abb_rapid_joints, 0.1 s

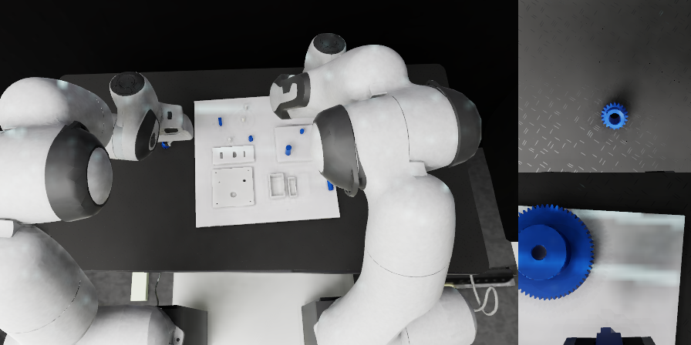R joints 8 34 -3 -119 7 153 39, 578 -197 54, 0 3 -100, 10 -99 -3, 11. L joints 0 21 -3 -139 7 159 34, 484 227 74, -1 3 -100, 4 -100 -3, 36. Camera 15 -39 1057, 35 0 -94, -4 -100 -1
T_ROB_R: MoveAbsJ [8.0,33.7,-2.7,-119.1,6.9,152.6,38.8], vmax, fine, tool0;
T_ROB_R: g_MoveTo 11.0;
T_ROB_L: MoveAbsJ [0.3,20.6,-2.8,-139.1,6.8,159.0,34.3], vmax, fine, tool0;
T_ROB_L: g_MoveTo 36.2;

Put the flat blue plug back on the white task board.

T_ROB_R: MoveAbsJ [9.0,34.4,-3.7,-118.1,4.8,152.2,40.9], vmax, fine, tool0;
T_ROB_R: g_MoveTo 0.0;
T_ROB_L: MoveAbsJ [1.2,22.5,-3.9,-136.9,3.9,158.9,37.4], vmax, fine, tool0;
T_ROB_L: g_MoveTo 38.8;
